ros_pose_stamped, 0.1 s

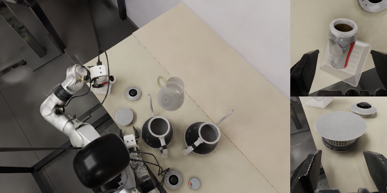R 143 115 32, 33 89 -32, 94 -35 -1, 55. L 179 373 130, 49 -3 -87, -41 -89 -20, 67. Camera 102 -88 996, 21 29 -94, 81 -59 0
right_pose: {position: {x: 0.1428, y: 0.1146, z: 0.0324}, orientation: {x: -0.668, y: -0.462, z: -0.478, w: 0.335}}
right_gripper: {position: 0.0553}
left_pose: {position: {x: 0.1788, y: 0.3728, z: 0.1297}, orientation: {x: -0.939, y: 0.231, z: -0.251, w: 0.044}}
left_gripper: {position: 0.0674}

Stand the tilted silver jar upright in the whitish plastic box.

right_pose: {position: {x: 0.1425, y: 0.1147, z: 0.0323}, orientation: {x: -0.668, y: -0.462, z: -0.478, w: 0.335}}
right_gripper: {position: 0.0551}
left_pose: {position: {x: 0.1830, y: 0.3733, z: 0.1209}, orientation: {x: -0.939, y: 0.232, z: -0.251, w: 0.046}}
left_gripper: {position: 0.0675}
